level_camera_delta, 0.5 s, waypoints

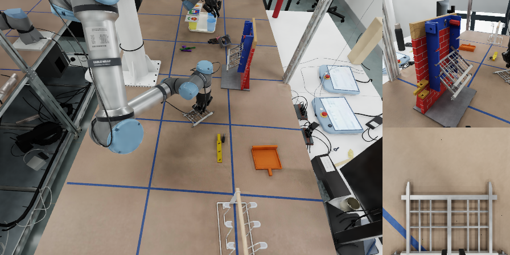R 72 916 759, 1 100 1, 75 -1 66, 17. L 175 696 1398, 36 50 -79, -91 0 -42, 21. Camera 972, 1 82 58, 100 -1 0

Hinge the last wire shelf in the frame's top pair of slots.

R490542506500501501501 L500500500500500500499
